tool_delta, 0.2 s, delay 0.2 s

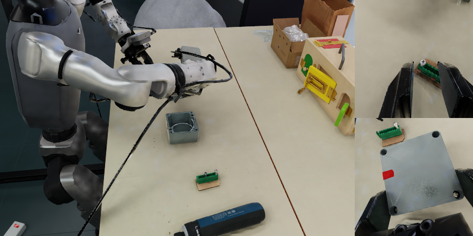R 6 505 712, -29 71 64, 92 2 40, 75. L -81 526 840, 60 58 -55, -67 -1 -74, 25. Camera 580, 0 65 76, 100 -1 0

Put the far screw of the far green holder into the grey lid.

R500500500500500500485 L494499515501501500492
